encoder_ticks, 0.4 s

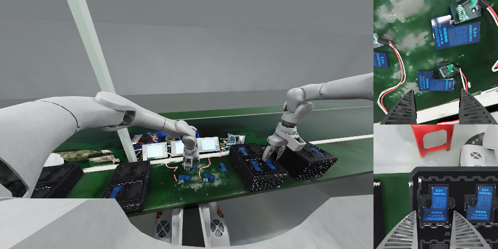R joints 31 -59 -139 -68 -83 70 -16, 225 -498 151, 0 0 -100, -10 99 0, 66. L joints -4 17 121 -86 34 -15 -48, 299 -14 34, 33 -7 -94, 20 98 0, 85. Base. Camera -239 25 654, 88 -1 -48, -1 -100 0
2398,1381,467,1270,1099,2839,1870,66,2004,2239,3424,1073,2431,1881,1499,85,0,0,2048

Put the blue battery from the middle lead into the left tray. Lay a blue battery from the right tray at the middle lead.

2411,1406,405,1275,1137,2802,1866,66,2014,2232,3427,1086,2437,1881,1507,85,0,0,2048
